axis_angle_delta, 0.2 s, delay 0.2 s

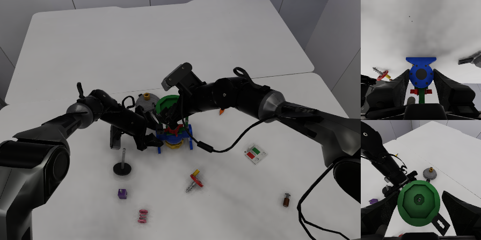R 452 18 174, 49 52 -70, 73 -69 0, 98. L 445 68 44, 2 -64 -76, 100 4 0, 52. Camera 14 44 688, 60 -6 -80, -10 -99 0

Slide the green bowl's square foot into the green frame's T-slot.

right position: -0.3 0.5 2.4; rotation: -0.48 0.64 0.60 1.5; gripper: 10.0
left gripper: 1.1
